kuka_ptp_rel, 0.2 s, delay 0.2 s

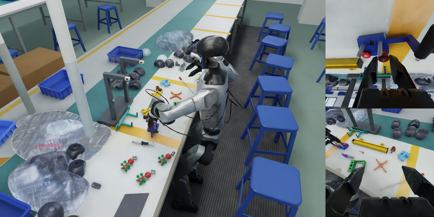R joints 29 -38 -70 -46 34 69 67, 160 -283 176, 74 32 -60, 35 -93 -6, 82. L joints -81 61 -89 -10 39 -28 -56, 287 113 42, 29 -3 -96, 8 100 -1, 22. Camera -34 966 893, 22 -75 -63, -96 -28 0

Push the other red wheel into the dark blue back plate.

L: PTP_REL {A1 0.34, A2 -0.05, A3 -0.10, A4 -0.14, A5 0.33, A6 0.37, A7 0.10}
L: GRIP(0.0)
